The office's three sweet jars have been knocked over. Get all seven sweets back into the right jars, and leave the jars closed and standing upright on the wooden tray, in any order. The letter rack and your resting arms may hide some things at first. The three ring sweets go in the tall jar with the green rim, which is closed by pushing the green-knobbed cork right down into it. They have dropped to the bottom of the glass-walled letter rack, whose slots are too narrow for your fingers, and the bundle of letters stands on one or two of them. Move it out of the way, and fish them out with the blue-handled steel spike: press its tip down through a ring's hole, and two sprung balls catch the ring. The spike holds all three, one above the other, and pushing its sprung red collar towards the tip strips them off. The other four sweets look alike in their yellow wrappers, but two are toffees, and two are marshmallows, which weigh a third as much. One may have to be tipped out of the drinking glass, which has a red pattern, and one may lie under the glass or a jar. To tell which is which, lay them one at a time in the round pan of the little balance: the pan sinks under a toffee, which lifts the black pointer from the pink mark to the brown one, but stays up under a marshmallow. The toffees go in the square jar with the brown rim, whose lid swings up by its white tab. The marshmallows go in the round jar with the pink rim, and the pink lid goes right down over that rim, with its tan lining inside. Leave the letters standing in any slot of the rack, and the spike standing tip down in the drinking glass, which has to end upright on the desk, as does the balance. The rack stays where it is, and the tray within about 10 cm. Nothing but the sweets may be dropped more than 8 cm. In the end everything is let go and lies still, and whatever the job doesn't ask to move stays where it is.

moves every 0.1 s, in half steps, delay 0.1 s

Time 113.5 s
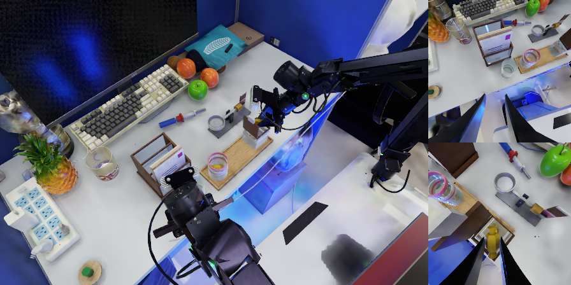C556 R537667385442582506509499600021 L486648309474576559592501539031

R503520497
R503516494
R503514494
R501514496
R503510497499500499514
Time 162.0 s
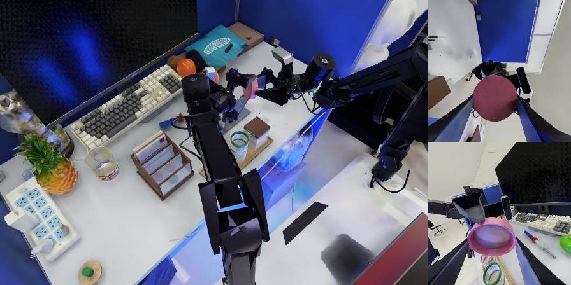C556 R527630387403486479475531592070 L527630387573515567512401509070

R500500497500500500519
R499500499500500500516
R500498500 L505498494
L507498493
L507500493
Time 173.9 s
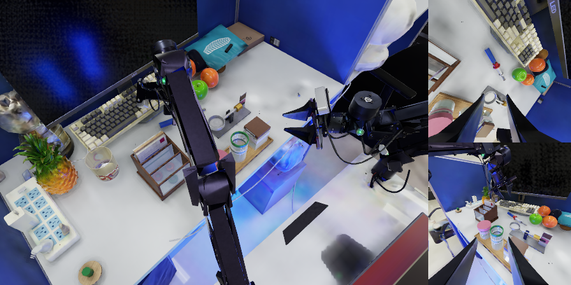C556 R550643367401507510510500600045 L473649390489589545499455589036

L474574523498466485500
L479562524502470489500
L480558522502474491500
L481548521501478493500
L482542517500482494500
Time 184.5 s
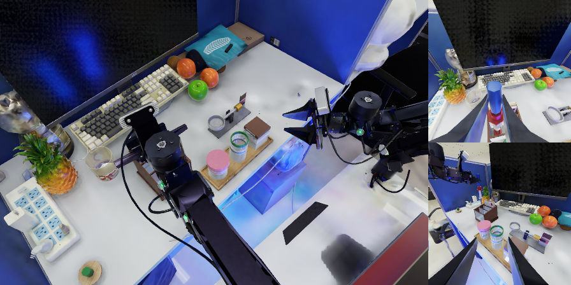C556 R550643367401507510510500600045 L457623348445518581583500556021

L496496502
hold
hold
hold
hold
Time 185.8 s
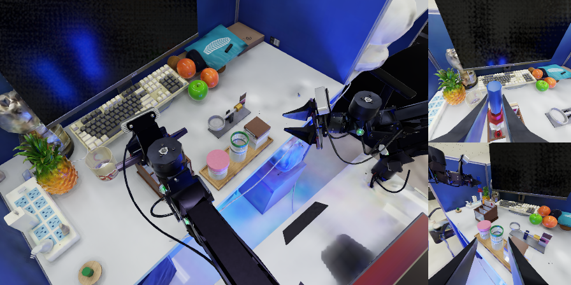C556 R550643367401507510510500600045 L457627348444515581582501557021

L501542501
L500552503
L500556503
L501550501
L501542501
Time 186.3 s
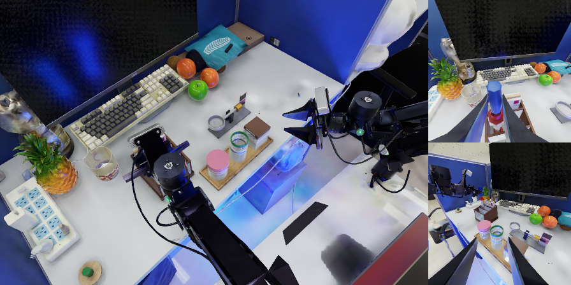C556 R550643367401507510510500600045 L457641348444515581582501557021

L500530503
L499522501
L500516500
L501518501
L503522503
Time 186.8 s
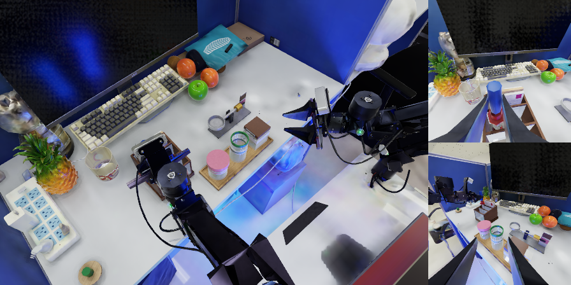C556 R550643367401507510510500600045 L457647348443512581582501557021

L504526501
L504520501
L504514501
L504514501
L503514500
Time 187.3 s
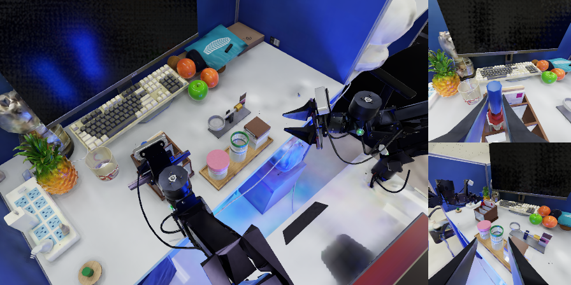C556 R550643367401507510510500600045 L456649348443511581582501557021

L504506501
L504498501
L503474500
L503448500
L503422503
L504418501
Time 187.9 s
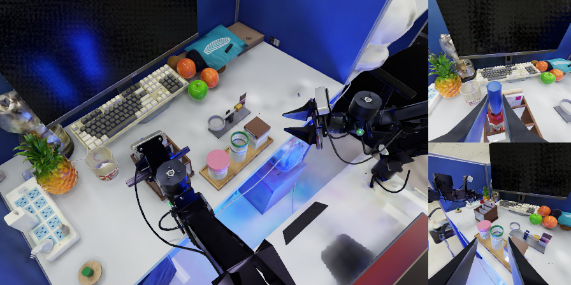C556 R550643367401507510510500600045 L457643348443513581582501557021

L506416500
L504414498
L521436495500504497490
L535466491500506497490
L538484494497508497490
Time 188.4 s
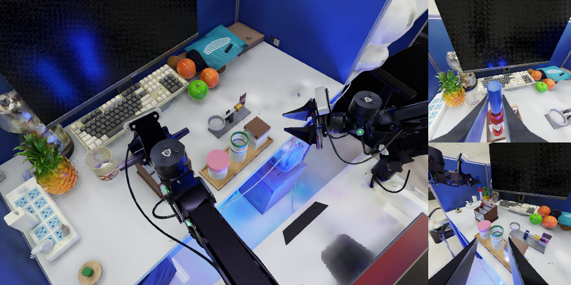C556 R550643367401507510510500600045 L459624348445512583583501555021

L528486496
L522488496500504500490
L520488496
L520492496503504500490
L518498495
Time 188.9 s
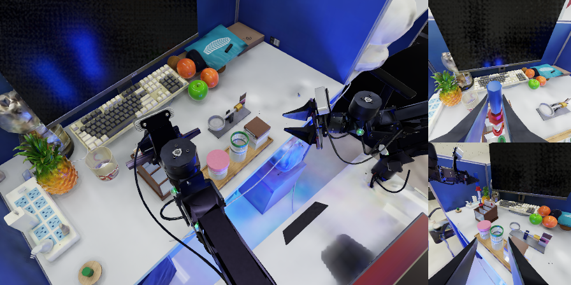C556 R550643367401507510510500600045 L465622347448513585586501552021

L517498496500504500490
L517496496
L517496496500504500490
L510496498
L504496498
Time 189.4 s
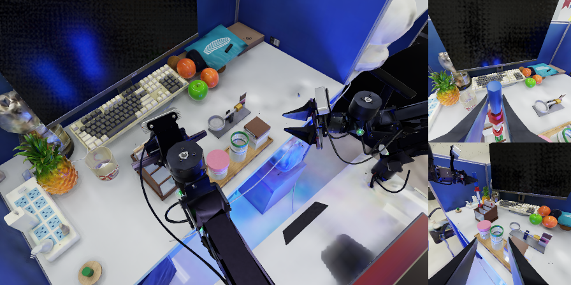C556 R550643367401507510510500600045 L469622346451513586587501550021

L503498500
L503496500
L503496500
L503496500
L503496500
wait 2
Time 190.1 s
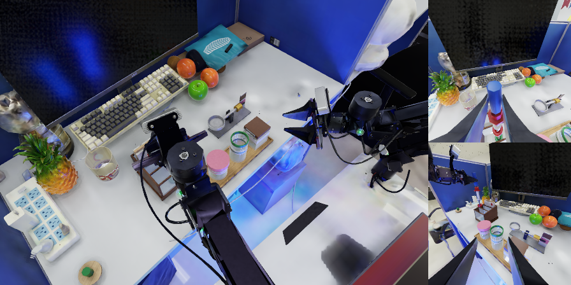C556 R550643367401507510510500600045 L469622346451514586587501549021

hold
L500504500
L501512501501500499490
L500524500
L500530500
L499536501
L499540501
L499550501
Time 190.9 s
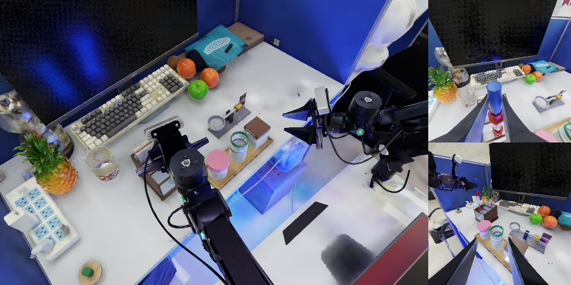C556 R550643367401507510510500600045 L469630346451515586587501549021

L497556500
L497556500
L499554501
L499536501506500503490
L499526501506500503490
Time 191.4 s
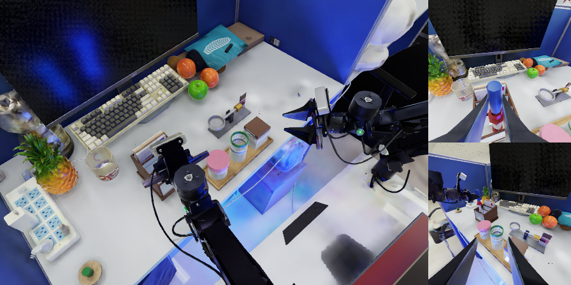C556 R550643367401507510510500600045 L470644346451515586587501549021

L497516500
L497516500
L499518499
L499526499
L500526497
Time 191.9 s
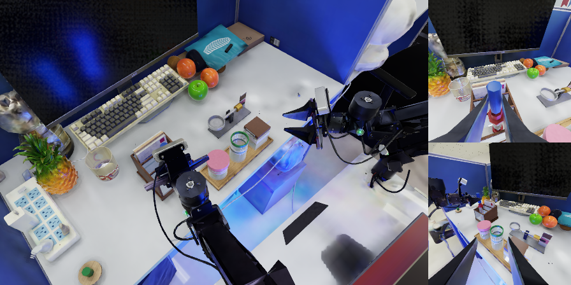C556 R550643367401507510510500600045 L469648346451511587587501549021

L500516497
L500512497
L499512499
L499508499
L500504497
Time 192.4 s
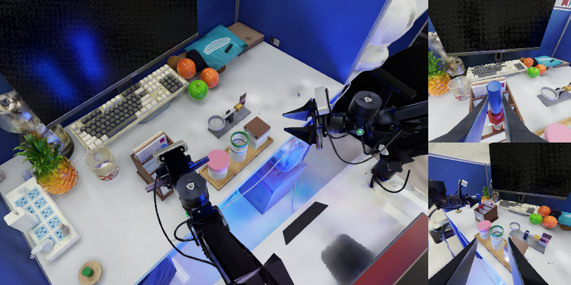C556 R550643367401507510510500600045 L469649346451511587587501549021

L500480497
L499458499
L497434500
L499426499
L499420499
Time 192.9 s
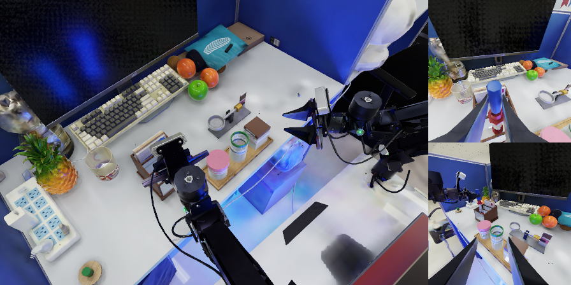C556 R550643367401507510510500600045 L469640346452512587587501549021

L499414499
L494426516499502499490
L488442535499506499490
L488474537497508497490
L492490527499508499490
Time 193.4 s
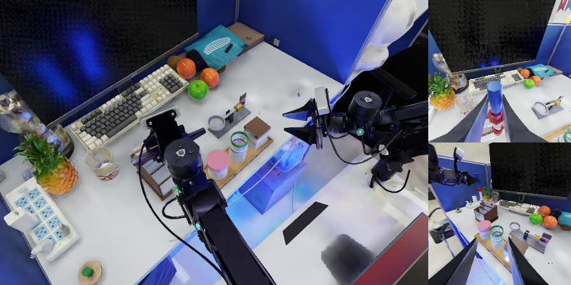C556 R550643367401507510510500600045 L468623351454512588589501547021

L494496519
L495492517501504501490
L495490514
L495488514503504503490
L494484516504504501490
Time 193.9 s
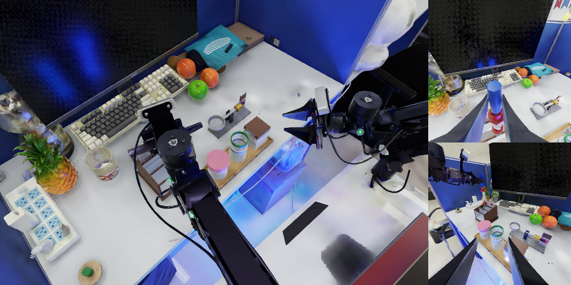C556 R550643367401507510510500600045 L467624355457515589590500543021

L495484512
L497486506
L497486503
L496486502
L497486500
L499486501
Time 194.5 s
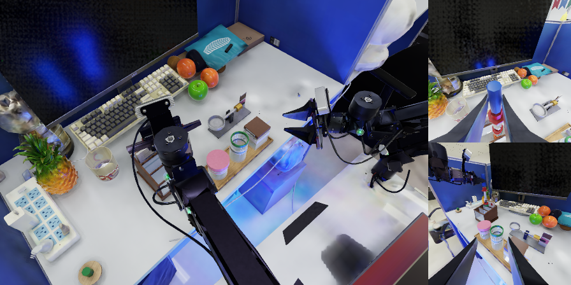C556 R550643367401507510510500600045 L466623357459514590591500542021

L499488501
L500492500
hold
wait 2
L500508500
L500514500
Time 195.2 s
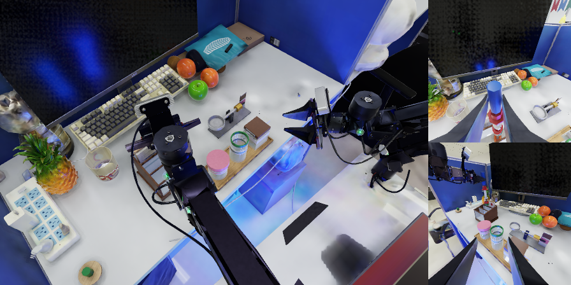C556 R550643367401507510510500600045 L466622357459513590591500542021

L500530500
L500542500
L500548500
L500548500
L499556501
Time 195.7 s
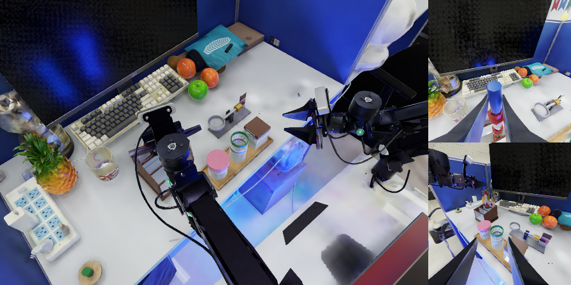C556 R550643367401507510510500600045 L466629357459513590591500542021

L499564501
L499564499
L499556499
L500542500
L500534500
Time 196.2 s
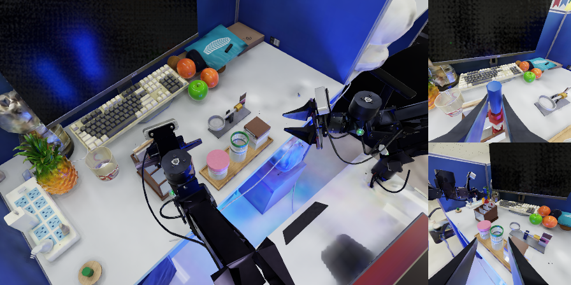C556 R550643367401507510510500600045 L466643357459513590591500542021

L501528499
L501526499
L501526499
L501528499
L500528497
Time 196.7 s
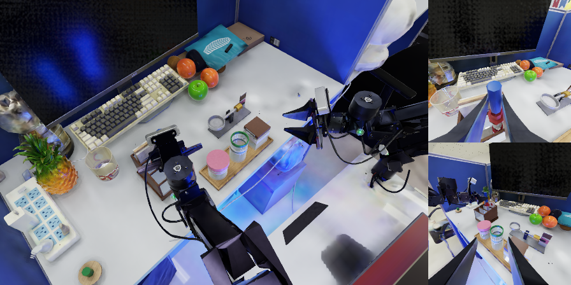C556 R550643367401507510510500600045 L466647357459510590591500542022

L498526496
L501524496494500497490
L501516496
L501510496
L501506496
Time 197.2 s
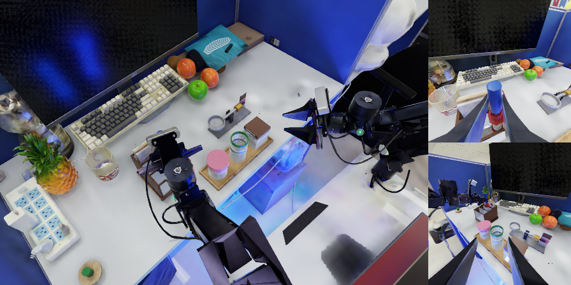C556 R550643367401507510510500600045 L466649357459510590591500542021

L501484496
L501462496
L500440497
L500436497
L500432497
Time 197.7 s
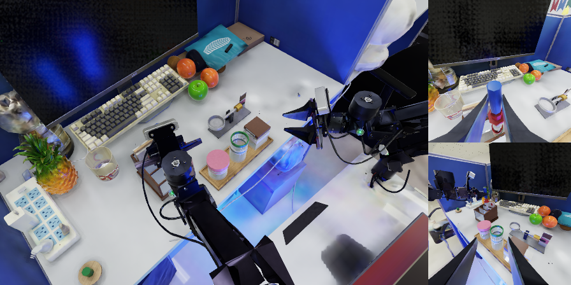C556 R550643367401507510510500600045 L466639357459510591591500541021

L503426497494500497490
L503438497494500497490
L501454496494498497490
L500486497494498497490
hold
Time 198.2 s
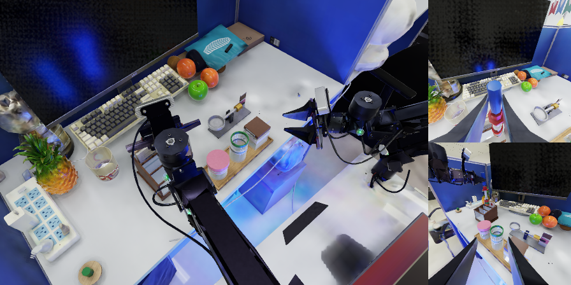C556 R550643367401507510510500600045 L466622357459510591591500541021

L500508497
L499506499
L499506499
hold
hold
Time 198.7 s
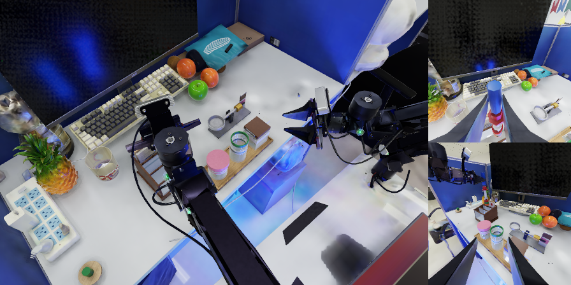C556 R550643367401507510510500600045 L466622357459511590591500542021

hold
R489500501 L516498503499504499490
R477500501503500503500 L529496507500510500490
R468494503502502507500 L553492513500518500490
R463490505502502510500 L569488516501522501490
R469488505502502510500 L565492515500520500490
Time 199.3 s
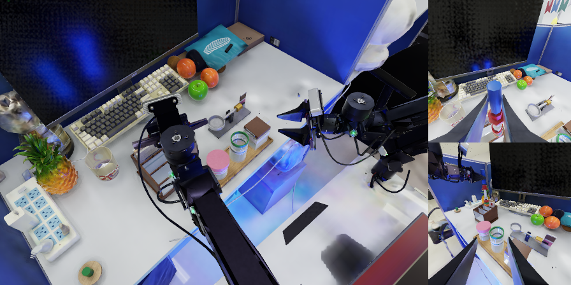C556 R545644367401506510510499600045 L472621359465512593593500536021

R473488503502500507500 L563498514500520500490
R475488504502500507500 L567502515500522500490
R476492503500500506500 L573500517500524500490
R483494501 L575502519500526500490
R487494499 L576502517500526500490
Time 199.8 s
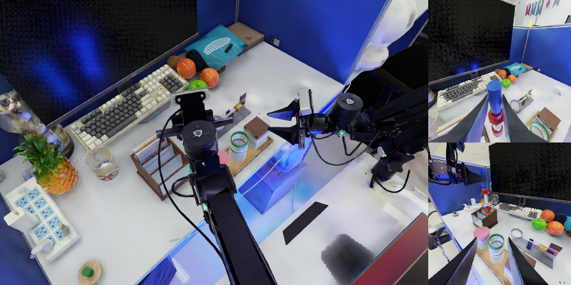C556 R539643368401503510510499600045 L489620362481511598598500519021

R490496502502500504500 L575502516500524500490
R492496503 L575504516500524500490
R493494502 L576508517501524501490
R493494502 L572508519501524501490
R496496502 L562508515503522500490
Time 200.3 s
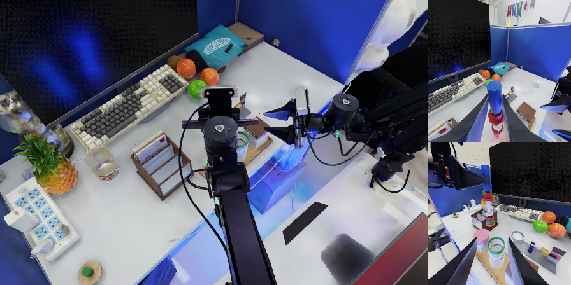C556 R537643368400501510510499600045 L506621366500511599600500500021

R497498500 L550510513503516500490
R497498500 L542508510503514500490
L533508508501512501490
R499496501 L527506506501510501490
L522506506503508500490
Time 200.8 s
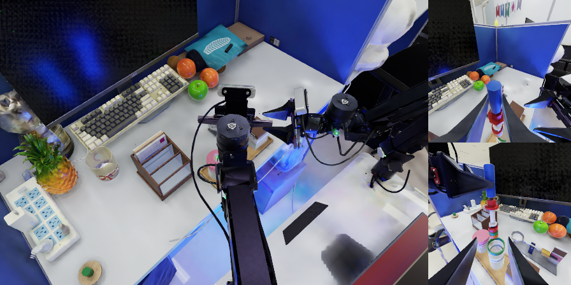C556 R536643368400501510510499600045 L516623369512511599599500488021

L517506505503506500490
R499500501 L516506503501506499490
R497500500 L519506503500506500490
L519506503500506500490
L516508503503506500490
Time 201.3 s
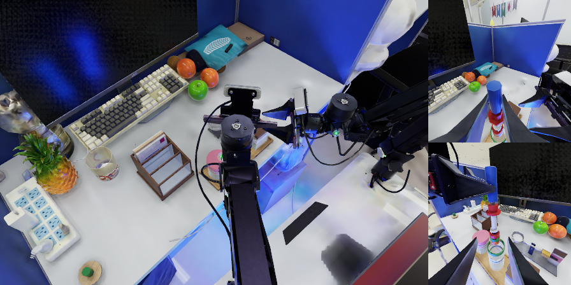C556 R536643368400501510510499600045 L520624369516511598599500484021

L509504502
L506502503
L504498501
L504500501
L504500501
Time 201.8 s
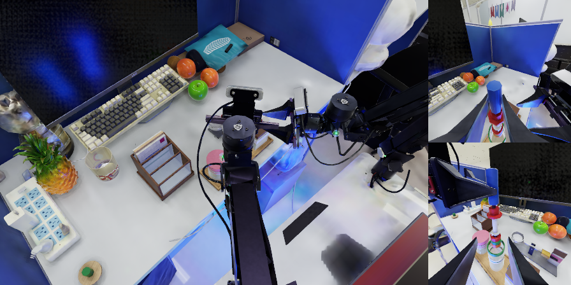C556 R536643368400501510510499600045 L521625370517510598599500483021

L504500501
hold
hold
hold
hold
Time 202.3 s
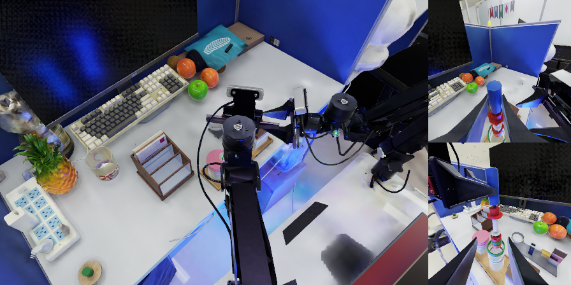C556 R536643368400501510510499600045 L522625370518509598598500482021

L500508500
L500518500
R494500500 L500528500497500500490
R489500501 L499530501
R470498503 L497526500
R455498505 L497520500
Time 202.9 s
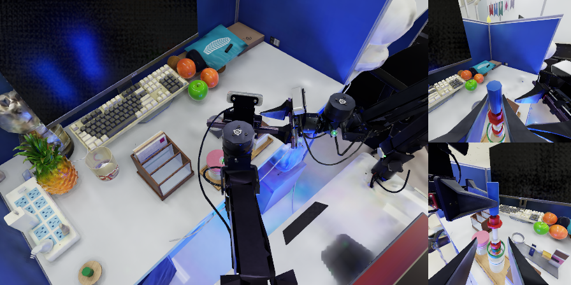C556 R534643368400501510510499600045 L522631370518511598598500482021

R449498506500500503500 L497508500
R449500506
R458498505
R463498505
R479498503
